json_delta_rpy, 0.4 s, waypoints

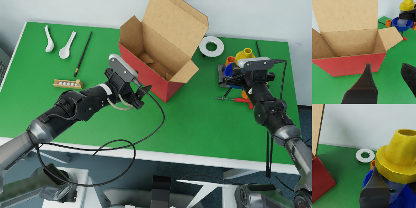R 390 -258 204, 90 10 -43, 14 -99 7, 46. L 289 63 247, 62 -58 -53, -70 -71 -4, 56. Camera -30 1 861, 38 2 -93, 7 -100 0

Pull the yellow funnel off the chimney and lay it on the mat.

{"right": {"position": {"x": -93.0, "y": 44.6, "z": -2.1}, "rotation": {"roll": -0.5, "pitch": -4.6, "yaw": 11.8}, "grip": 0.01}, "left": {"position": {"x": -81.6, "y": -43.6, "z": -49.2}, "rotation": {"roll": -6.1, "pitch": -7.3, "yaw": -10.8}}}
